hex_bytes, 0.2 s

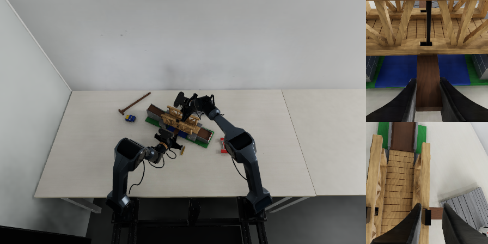R -5 919 658, -41 80 44, 44 -25 86, 23. L -59 1031 554, 39 48 78, 89 2 -46, 23. Camera 1070, -1 85 53, 100 1 0

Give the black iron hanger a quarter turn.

800800800800800800C528017F4800800800800FFF
